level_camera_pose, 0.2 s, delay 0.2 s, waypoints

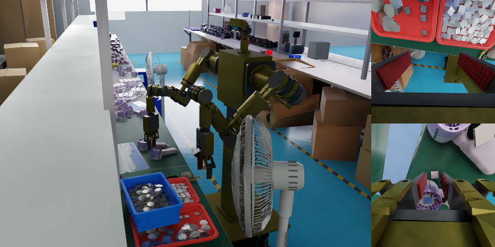R -199 837 1890, 0 100 -1, 62 1 79, 28. L 82 723 1344, 1 100 -2, -36 2 93, 83. Camera 891, 0 34 94, 100 0 0
R450709722500600499562501579028 L520681586501600498464502593083

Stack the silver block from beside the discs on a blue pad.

R450713722500600500562500579029 L520680586
